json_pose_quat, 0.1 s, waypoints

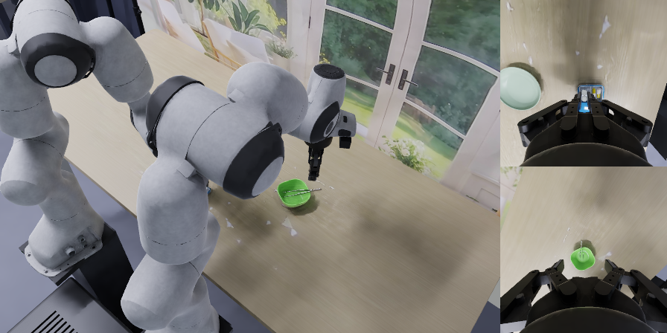R 502 -230 176, 0 1 -100, -85 -52 0, 85. L 337 47 36, 0 1 -100, -100 1 0, 12. Camera -221 -588 1122, 50 40 -77, 62 -78 0
{"right": {"position": [0.502, -0.230, 0.176], "rotation": [0.003, -0.872, 0.489, 0.001], "gripper": 0.085}, "left": {"position": [0.337, 0.047, 0.036], "rotation": [0.002, -0.704, 0.710, 0.004], "gripper": 0.012}}

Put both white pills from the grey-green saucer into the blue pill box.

{"right": {"position": [0.502, -0.231, 0.176], "rotation": [0.000, -0.872, 0.489, 0.001]}, "left": {"position": [0.336, 0.045, 0.042], "rotation": [0.003, -0.705, 0.709, 0.002], "gripper": 0.000}}
